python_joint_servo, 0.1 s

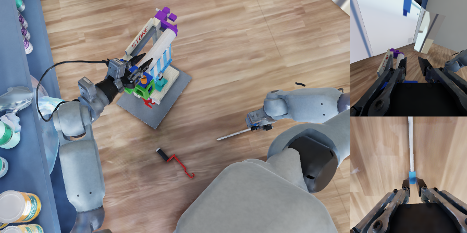R joints -96 27 7 89 -1 -25 -28, 107 -468 16, -1 -2 -100, 88 -47 -1, 17. L joints 26 -82 6 -79 -23 31 54, 499 -228 475, 3 -97 -22, -98 -8 21, 30. Camera 116 44 1433, 19 -20 -96, -72 -69 0
right.servo_j([-1.674, 0.466, 0.126, 1.553, -0.014, -0.428, -0.493])
right.gripper.move(0.017)
left.servo_j([0.461, -1.425, 0.106, -1.377, -0.403, 0.542, 0.937])
left.gripper.move(0.030)

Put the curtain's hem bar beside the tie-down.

right.servo_j([-1.695, 0.449, 0.139, 1.574, 0.000, -0.434, -0.488])
right.gripper.move(0.000)
left.servo_j([0.516, -1.434, 0.081, -1.430, -0.426, 0.573, 0.881])
